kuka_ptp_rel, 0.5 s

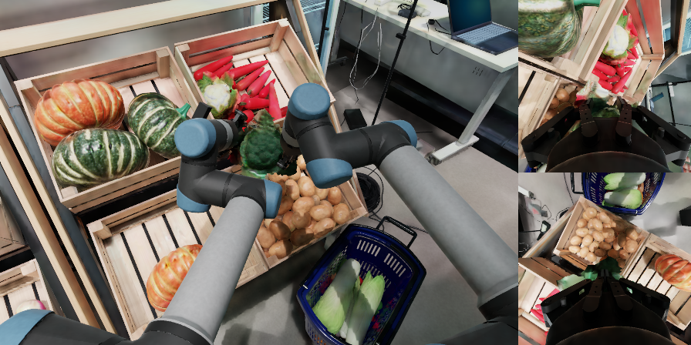R joints -157 -80 79 -112 -94 138, 557 112 858, 40 8 -91, -83 46 -32, 1. L joints -191 -95 107 -156 -91 -69, 618 259 887, 79 -17 -59, 47 -45 76, 49. Camera -70 142 1459, 69 6 -73, 8 -100 0

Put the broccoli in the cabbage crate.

R: PTP_REL {A1 1.48, A2 -0.18, A3 2.50, A4 -1.43, A5 0.41, A6 0.82}
R: GRIP(0.0)
L: PTP_REL {A1 1.34, A2 -1.42, A3 3.53, A4 -1.13, A5 -0.51, A6 0.25}
L: GRIP(49.0)
